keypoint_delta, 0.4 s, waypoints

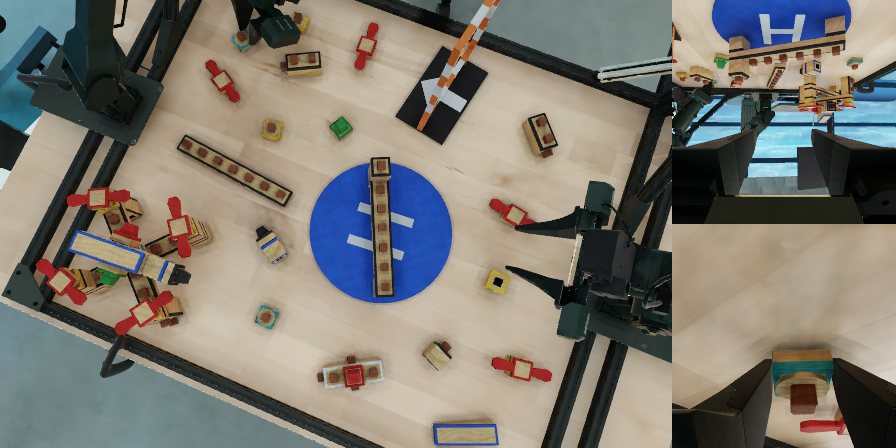R -173 747 474, -40 87 -28, 56 -1 -83, 30. L 230 565 53, -84 48 25, -29 0 -96, 49. Camera 766, -1 99 15, 100 1 0

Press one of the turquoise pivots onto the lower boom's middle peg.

R501482496507501494495501509 L500500500499500496501500504
